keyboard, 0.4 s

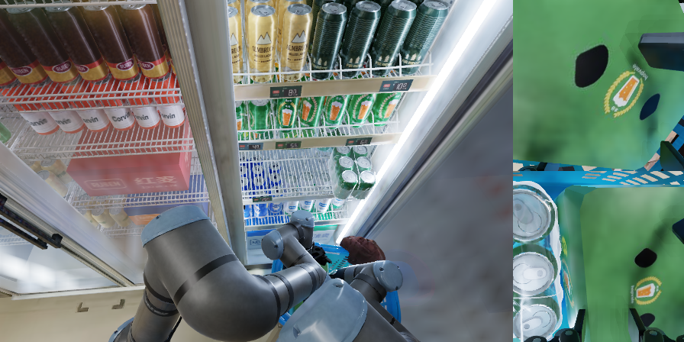R 245 996 251, -30 94 18, -93 -33 14, 41. L 144 1018 208, -1 81 -59, 51 -50 -70, 88. Camera 890, 0 80 60, 100 0 0

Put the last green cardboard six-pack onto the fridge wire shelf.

R> r16 w1 x1 L> r17 w2 k1 q1 l1 x1
